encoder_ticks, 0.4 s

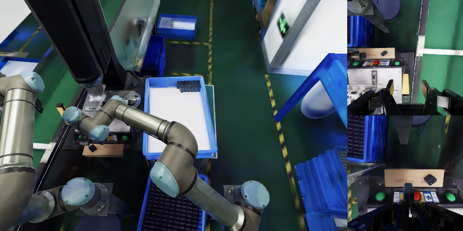R joints 151 -37 46 -103 -97 62, 309 403 105, 12 0 -99, -1 100 0, 4. L joints 110 -104 103 -93 -92 21, 340 643 337, 8 0 -100, 0 100 0, 59. Camera -145 -28 1070, 54 0 -84, 2 -100 1
3771,1627,2572,879,948,2751,4,3303,862,3216,985,999,2286,59

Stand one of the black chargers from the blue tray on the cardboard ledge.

3789,1763,2461,857,946,2769,0,3303,862,3216,985,999,2286,60
